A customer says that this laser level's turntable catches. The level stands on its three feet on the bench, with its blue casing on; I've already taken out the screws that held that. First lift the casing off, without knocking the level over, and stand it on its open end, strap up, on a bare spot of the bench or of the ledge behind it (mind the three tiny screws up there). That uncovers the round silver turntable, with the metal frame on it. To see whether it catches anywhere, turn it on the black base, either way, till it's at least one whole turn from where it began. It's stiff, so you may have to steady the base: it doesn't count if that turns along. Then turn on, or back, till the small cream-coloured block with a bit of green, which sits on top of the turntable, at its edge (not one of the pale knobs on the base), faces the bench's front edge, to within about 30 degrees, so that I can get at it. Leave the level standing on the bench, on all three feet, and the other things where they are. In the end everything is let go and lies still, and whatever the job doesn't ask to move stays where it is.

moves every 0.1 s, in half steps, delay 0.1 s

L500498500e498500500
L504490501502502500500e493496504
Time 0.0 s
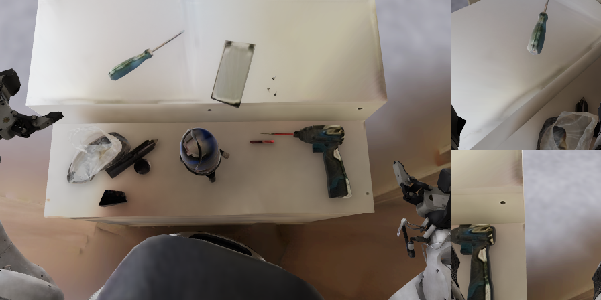C577 R602682287506525597600501493121e558706178 L406679324561526575578493438120e400698218

L509478502502506500500e483494506
L513468503502508500500e473488509
L517462505504510499500e466484513
L524454505504512499500e460480516
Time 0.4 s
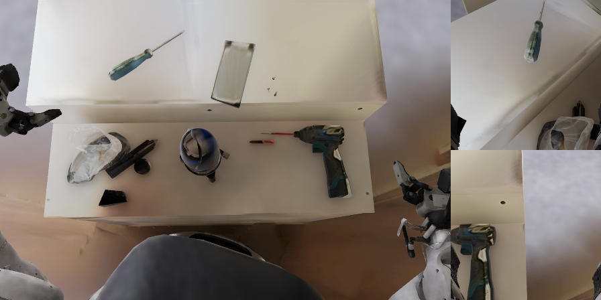C577 R602682287506525597600501493121e558706178 L408674324565524572575494435120e396696219

L527448503502516500500e453474520
L533442501502518500500e446468523
L537438501502520500500e444462526
L544436495500522500500e440454526
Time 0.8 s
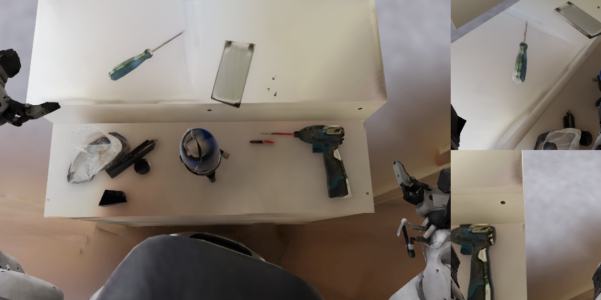C577 R602682287506525597600501493121e558706178 L415662325573521565567495426120e386691223

L549436492496522501500e439446529
L556438486494524501500e437438531
L562440481492526502500e437428533
L563444479489526504500e440420537
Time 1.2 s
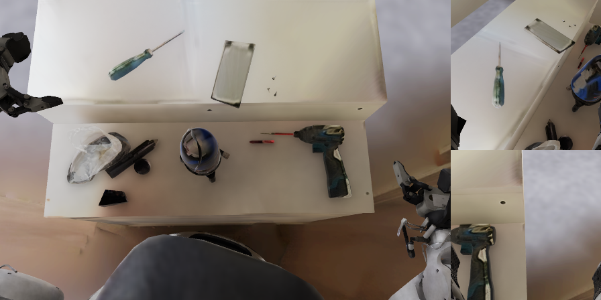C577 R602682287506525597600501493121e558706178 L426648322583522551553493416120e374679230

L566448474483526508500e445410540
L572452471481524508500e451402539
L573456469477522509500e459396539
L574468464474522511500e467388537
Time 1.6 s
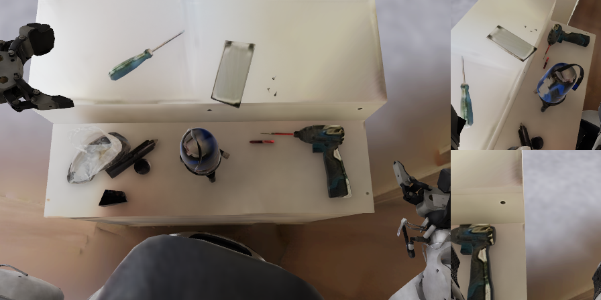C577 R602682287506525597600501493121e558706178 L440636316590530532537484409120e364661237

L572474465472520512500e475382538
L572482465468516515500e487376535
L572492465465510519500e499372533
L570500465464506522500e511370533
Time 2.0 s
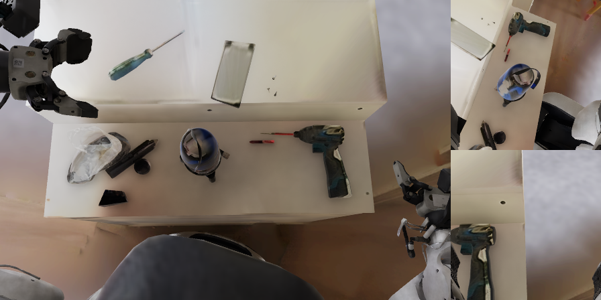C577 R602682287506525597600501493121e558706178 L456630307590541512527466410120e360637244

L569508466462504524500e522370530
L565514468462500526500e536368525
L560520474463494530500e547370519
L557528478465490530500e558378517
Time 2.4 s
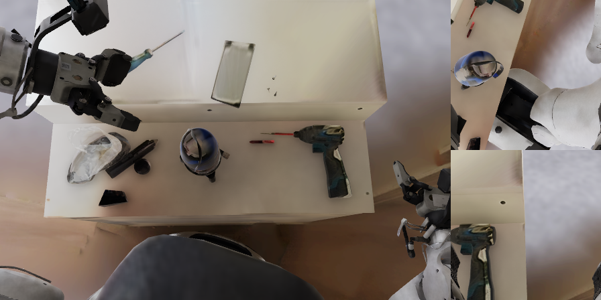C577 R602682287506525597600501493121e558706178 L470631299582557496533447422120e365611250

L553538481466486531500e570384512
L546544485466480535500e579392508
L540548488471478537500e589400504
L535554491475476536500e596410501
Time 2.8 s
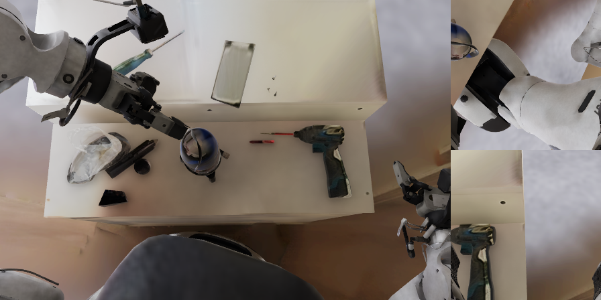C577 R602682287506525597600501493121e558706178 L481637294569571488553439441120e379588252

L529558494477472535500e601420496
L522558498479470537500e607430493
L515558503483470536500e610440490
L511558506487470535500e611450486
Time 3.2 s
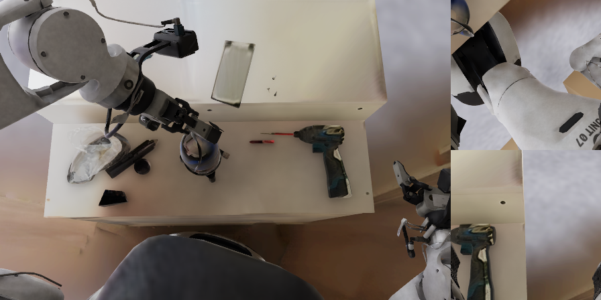C577 R602682287506525597600501493121e558706178 L487647291552584487577447464120e400573251

L505558505491468535500e611462484
L499556506493468534500e608472480
L496554509497470533500e604480479
L492550512498472531500e600490480
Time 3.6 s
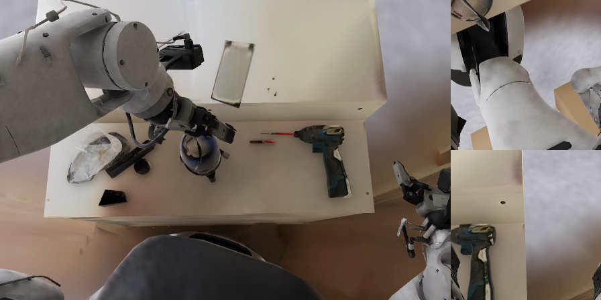C577 R602682287506525597600501493121e558706178 L489658291534594490593465487120e421565248

L490544510500474529500e596496479
L488540513503474526500e589502476
L488536513505476524500e581506477
L486532511505478524500e573510479
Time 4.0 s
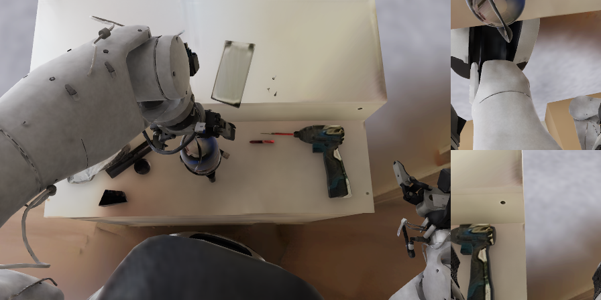C577 R602682287506525597600501493121e558706178 L488667293517598494598483506120e440564243

L488528511504480520500e565514481
L488524511506482517500e558514482
L488520511505486515500e548514484
L491514508504488511500e540514486
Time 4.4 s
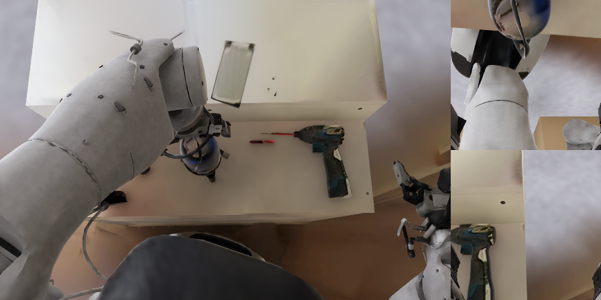C577 R602682287506525597600501493121e558706178 L486673294504600498598496519120e452567239

L493512507504490509500e531512490
L495508507504494507500e523508491
L499504504e513506495
Le505502497
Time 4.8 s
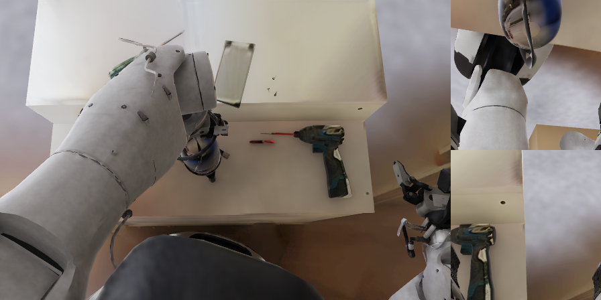C577 R602682287506525597600501493121e558706178 L484675295498600500597502525120e458569237

hold
hold
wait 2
L504518499500498500460
L507538496500496500460
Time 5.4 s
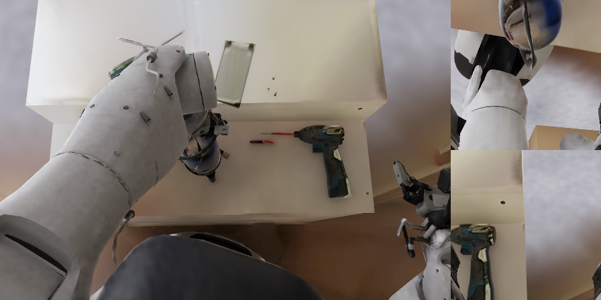C577 R602682287506525597600501493121e558706178 L485676295498600501597501525114e458569237

L505532493500498500460e478498533
L500530490498500502460e465496540
L502530489496500499468
L500534488496500501482
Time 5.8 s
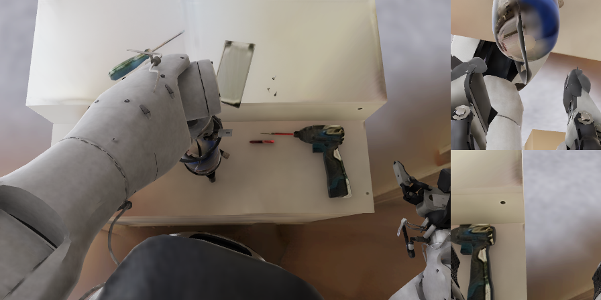C577 R602682287506525597600501493121e558706178 L486681296498600502596501527056e456569243

L498522492498500500495e476500531
L498520492e468500535
L500518490
L498518490496498501500
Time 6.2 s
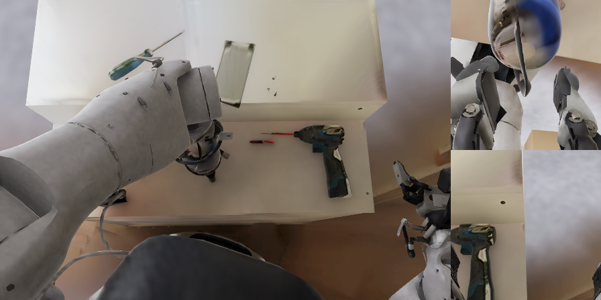C577 R602682287506525597600501493121e558706178 L486685295498600502596501527045e453570248

L497516495
L497512496e482502522
L498512498e478502523
L501514494
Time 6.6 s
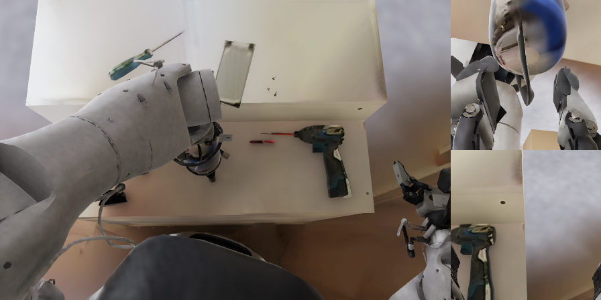C577 R602682287506525597600501493121e558706178 L486688295498600501596502528045e452571251

L499510494
L499506494500500500460
L499504494500500500460
L499502494498502500468
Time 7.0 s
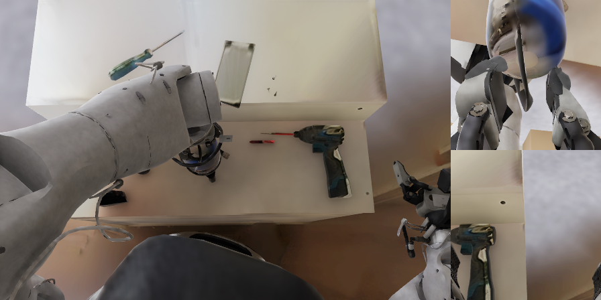C577 R602682287506525597600501493121e558706178 L486689295498600501596501528022e451571252

L499502494498502500488
L499502496500500500490
L499502496500500500490
L499502496500500500490
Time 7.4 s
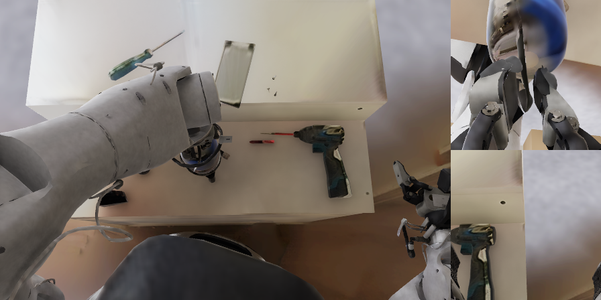C577 R602682287506525597600501493121e558706178 L486689295498600501596501528010e451571252

hold
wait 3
L500490498
L500478498
L500460500
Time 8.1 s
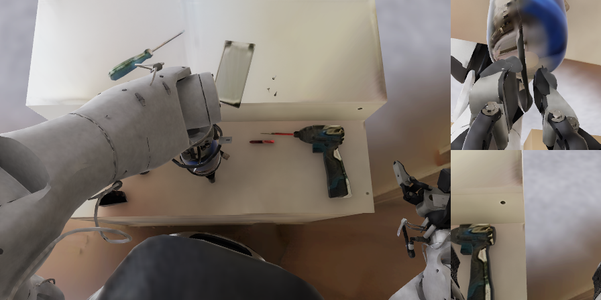C577 R602682287506525597600501493121e558706178 L486689294498600501596502528010e450570252

L501448504
L504430507
L504418511
L507408513
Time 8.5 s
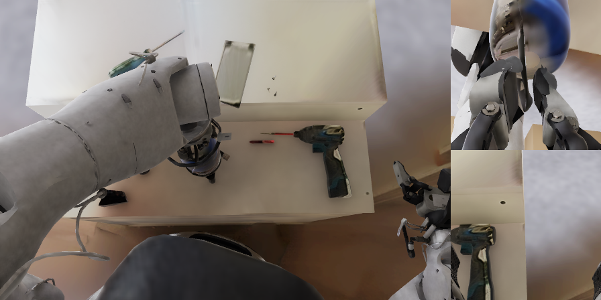C577 R602682287506525597600501493121e558706178 L485678293497600499596503528010e447567247

L506406511
L507416513
L506426511e510490457
L506456509e518496468
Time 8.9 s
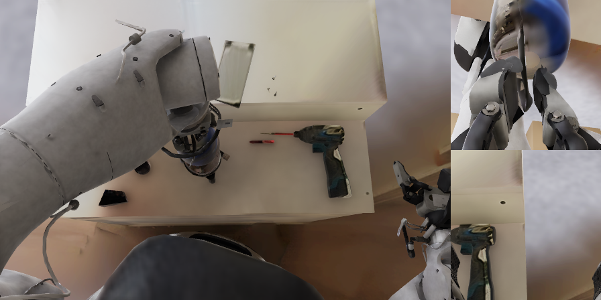C577 R602682287506525597600501493121e558706178 L486663293498600499596502528010e442564241

L499480516
L498492511
L500494508
L502494508
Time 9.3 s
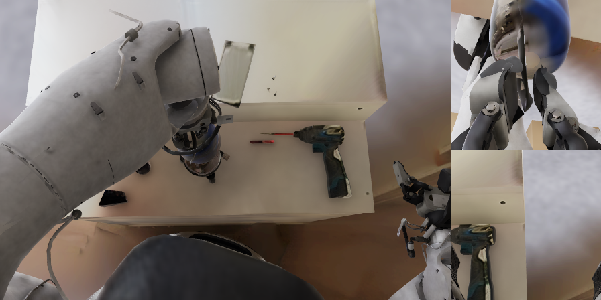C577 R602682287506525597600501493121e558706178 L486660293498600500596502528010e444564238

L502494508
L501494506
L501496504
hold
hold
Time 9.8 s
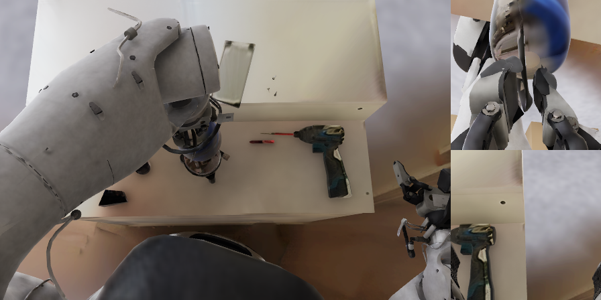C577 R602682287506525597600501493121e558706178 L486659294498600501596501528010e444564237

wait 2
L476500484498504502491
L455500468499506504491
L442502455497504505491
L439502451497504505491e479488447
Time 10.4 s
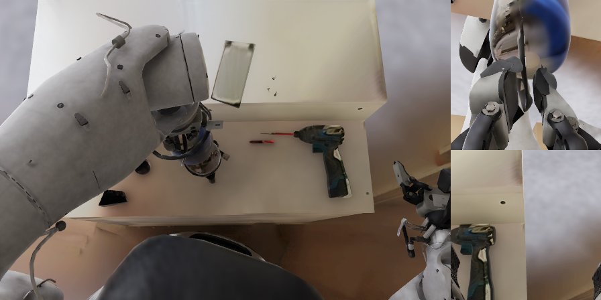C577 R602682287506525597600501493121e558706178 L480658291496600501597503526010e441562234

L441502453496504503491e481492447
L440516457499504504491
L442528457497504505491
L444534456497504505491
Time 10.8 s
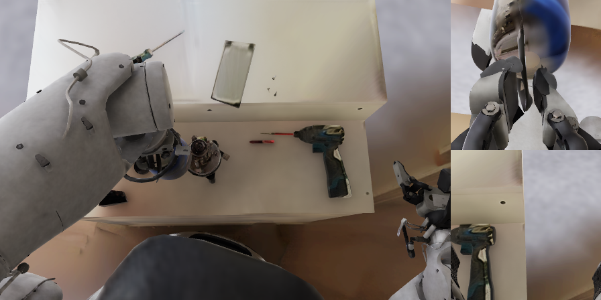C577 R602682287506525597600501493121e558706178 L469660283494600500597506522010e437561226

L463550469496504503491
L477566478496504503491
L484574481495504503491
L489576484495504505491
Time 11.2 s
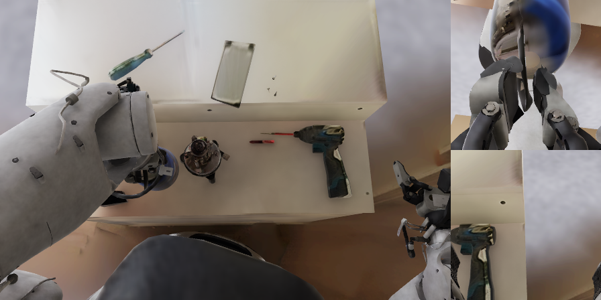C577 R602682287506525597600501493121e558706178 L463670279492600501598507520010e436561226

L493578487495504505491
L495578487495506505491
L495578485493506506491
L495580485493506506491
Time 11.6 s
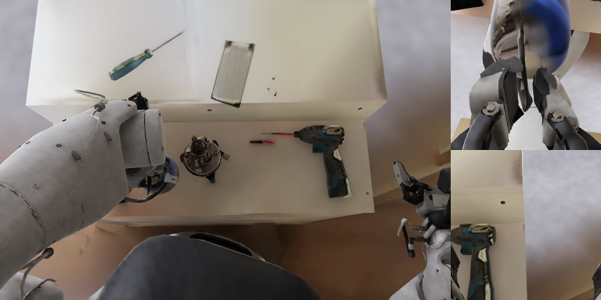C577 R602682287506525597600501493121e558706178 L462684279490599501598510516010e442563235

L495566487495504505491
L497564486495502503491
L498570488
L496568489e513530565
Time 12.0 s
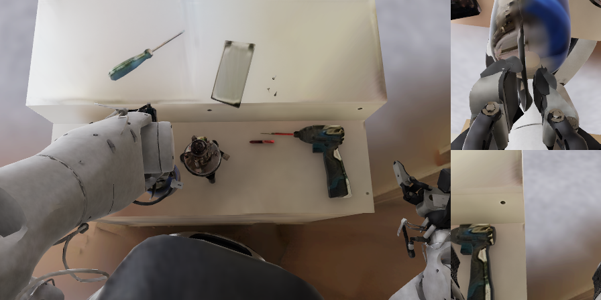C577 R602682287506525597600501493121e558706178 L462697278488599499598512514010e448567245

L496560491e506530562
L502550489
L504542491
L501530494
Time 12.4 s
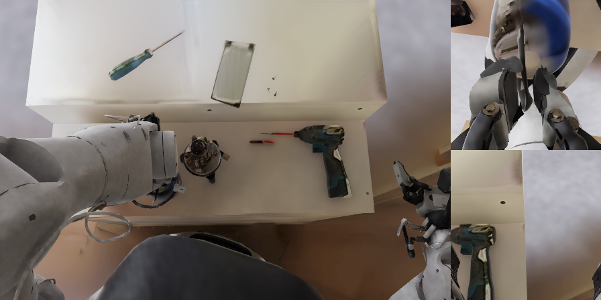C577 R602682287506525597600501493121e558706178 L461708278487599499598513514010e451573255

L499522494e493514528
L499512496500500500540e486508521
L503504493498500500540
L503496493498500500537
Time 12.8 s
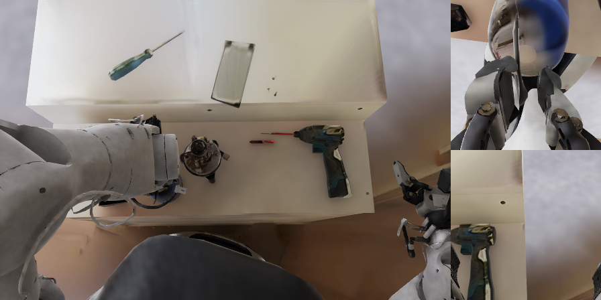C577 R602682287506525597600501493121e558706178 L461711278487599499598513514027e451575259

L503490493498500498517
L501462496500500498505
L499438494
L501418496502508487500
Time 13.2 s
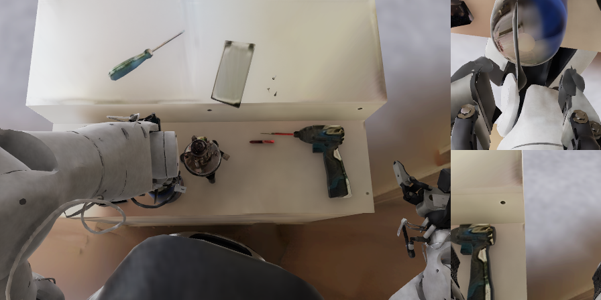C577 R602682287506525597600501493121e558706178 L461706278487599499598513514054e447572255

L503410495505516474500
L499444494504510481500
L498484492501502494500
L498502490
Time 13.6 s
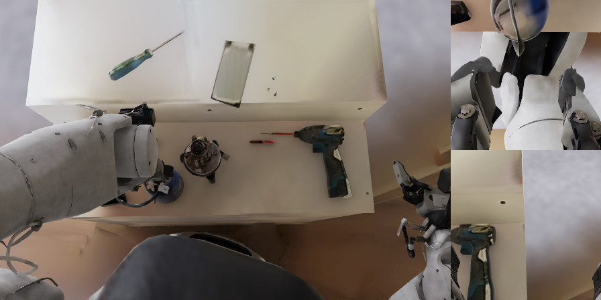C577 R602682287506525597600501493121e558706178 L462693278499600502600501507054e435564245

L498504490
L498504492
L498504492
L498502492
L499502494
hold
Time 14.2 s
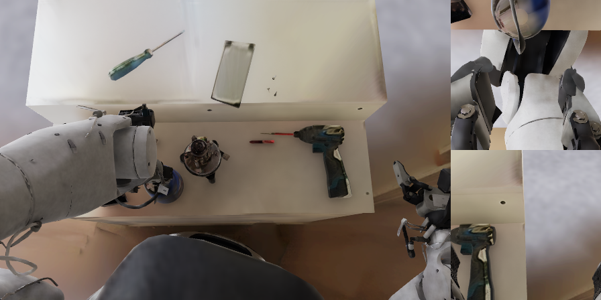C577 R602682287506525597600501493121e558706178 L462693277498600502600502507054e435564245

hold
hold
R473508499502496498500 L517500515500508500520
R445516499504492497500 L537502531500514500520
R426524499502490500500 L543500540502516500513
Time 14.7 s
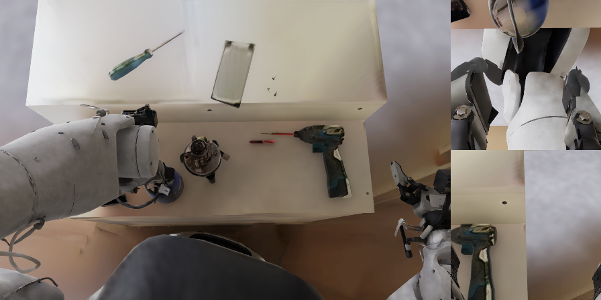C577 R599683287505523597600500495121e556707177 L463694278498600500600502504066e436565246

R426524497502492500500 L537500533502514500500
R428522498502494498500 L533500530502512500500
R426522497502494498500 L528500529502512500500
R424522497502492500500 L526500527500514500500
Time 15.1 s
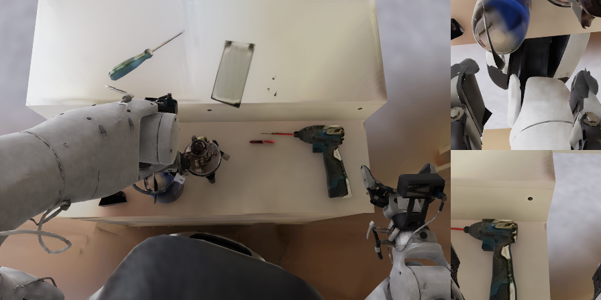C577 R585687287501522598600498499121e546707171 L470694284498600501600502495074e440567250

R424524497502492500500 L528500525500514500500
R453516497 L518500519502508500500
R453516497502494500500 L515498515502508500500
R440520498502494498500 L518498519502510500500
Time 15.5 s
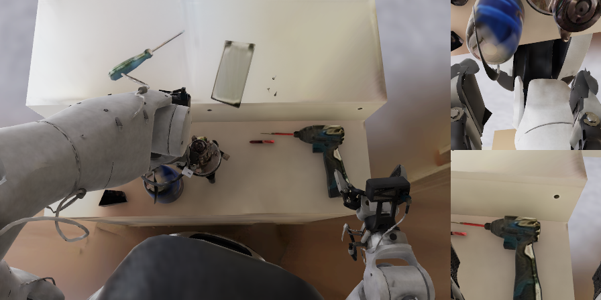C577 R573691287497520598600497503121e538705166 L473694287498600500599502487074e443569253

R424526497502494500500 L523498522502512500500
R453514497 L515500515502508500500
R453518497500494502500 L513500516502508500500
R443522499502494500500 L516498517502510500500
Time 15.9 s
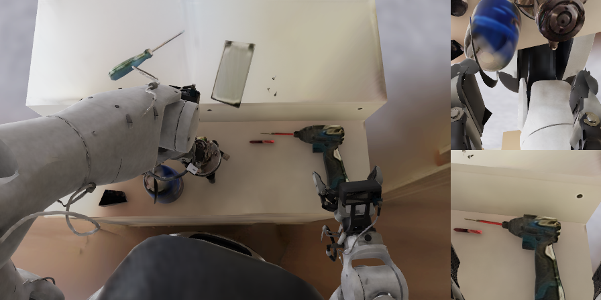C577 R563695287494519598600495506121e531703161 L476694289498600501598502481074e444570254

R426530497502492500500 L518498519502512500500
R454522497 L513498514502508500500
R454524497500496500500 L511498512502508500500
R445528499502496498500 L513498514502512500500
